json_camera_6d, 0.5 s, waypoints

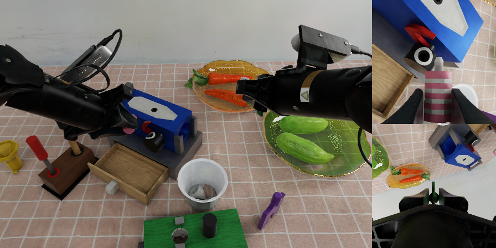R 117 -50 455, -33 -9 94, -93 -11 -34, 17. L -109 2 494, 54 26 80, 79 -50 -37, 19. Camera 529, -3 -70 -71
{"right": {"position": [0.117, -0.050, 0.455], "rotation": [-0.139, 0.989, 0.050, -0.932, -0.113, -0.344], "gripper": 0.017}, "left": {"position": [-0.109, 0.002, 0.494], "rotation": [-0.299, -0.827, 0.477, 0.786, -0.497, -0.368], "gripper": 0.019}}

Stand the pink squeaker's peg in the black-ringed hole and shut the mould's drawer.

{"right": {"position": [0.117, -0.051, 0.455], "rotation": [-0.139, 0.989, 0.051, -0.932, -0.113, -0.344], "gripper": 0.000}, "left": {"position": [-0.101, -0.022, 0.493], "rotation": [-0.584, -0.544, 0.603, 0.551, -0.811, -0.197], "gripper": 0.000}}
